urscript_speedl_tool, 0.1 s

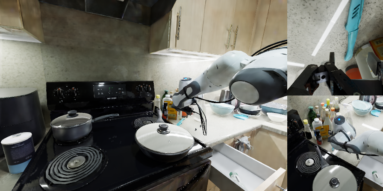R 333 341 892, 19 88 44, -80 -12 58, 59. Camera 365, 0 20 98, 100 -2 0

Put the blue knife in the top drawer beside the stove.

speedl(in_tool([0.001, 0.005, 0.007, 0.02, -0.02, 0.01]), a=5)
rq_move(86)
